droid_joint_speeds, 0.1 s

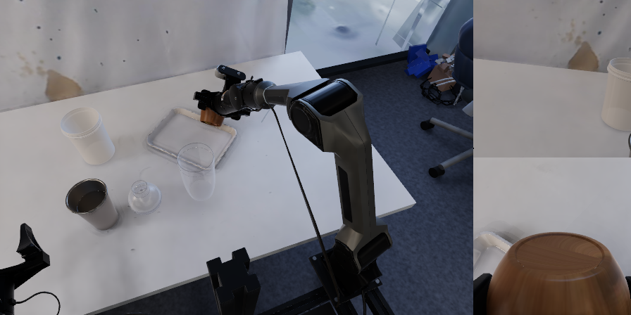R joints 8 120 -77 11 9 29, 520 -148 80, 65 19 -74, -24 -86 -44, 76. L joints 5 -2 -1 1 14 -6, 181 329 215, 98 17 -13, 17 -98 3, 100. Camera -119 -6 718, 56 -19 -81, -31 -95 0

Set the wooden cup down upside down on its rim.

[0.09, 0.16, -0.17, 0.03, -0.20, -0.24, 0.40, 0.00, 0.00, 0.00, 0.00, 0.00, 0.00, 0.00]
